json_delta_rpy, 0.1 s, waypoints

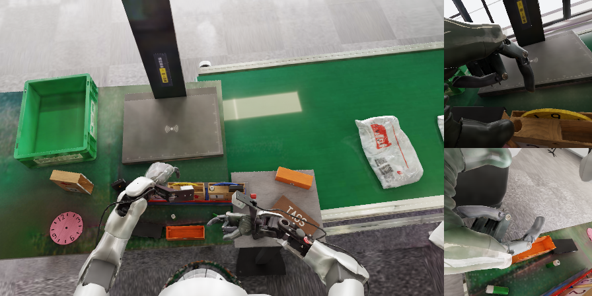R 288 -28 210, -64 73 25, 58 67 -45, 72, tips 23 100 125, 22 184 122, 2 108 56, -15 114 66, -36 110 60. L 474 138 179, 1 -22 -98, -91 40 -10, 36, tips 21 -112 124, 23 -157 127, 2 -109 60, -15 -115 69, -37 -114 64. Camera 73 -34 1300, 43 -1 -90, -3 -100 -1

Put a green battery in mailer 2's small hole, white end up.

{"right": {"position": {"x": 0.0, "y": 0.5, "z": -0.1}, "rotation": {"roll": 0.1, "pitch": 0.0, "yaw": 0.0}, "grip": 0.81, "thumb": {"thumb_x": 0.0, "thumb_y": 0.2, "thumb_z": -0.1}, "index": {"index_x": 0.0, "index_y": -0.3, "index_z": 0.1}}, "left": {"position": {"x": -12.5, "y": 4.6, "z": -6.1}, "rotation": {"roll": 2.9, "pitch": -1.9, "yaw": -4.5}, "grip": 0.44, "thumb": {"thumb_x": 0.0, "thumb_y": -0.2, "thumb_z": -0.1}, "index": {"index_x": 0.0, "index_y": 0.5, "index_z": -0.1}}}
